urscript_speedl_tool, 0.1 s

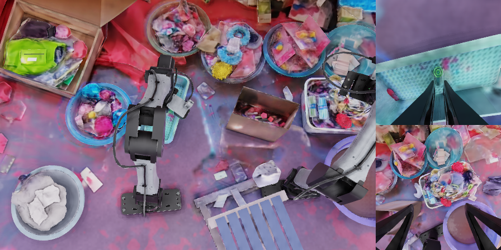R 507 874 383, 14 89 43, 94 2 -35, 98. L -69 1153 435, -1 100 -2, -46 -2 -89, 19. Camera 1178, 1 95 30, 100 -1 0

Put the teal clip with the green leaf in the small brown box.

speedl(in_tool([0.000, 0.000, 0.000, 0.00, 0.00, 0.00]), a=5) # right
rq_move(0) # right
speedl(in_tool([0.000, -0.002, 0.041, 0.00, 0.00, 0.00]), a=5) # left
rq_move(203) # left
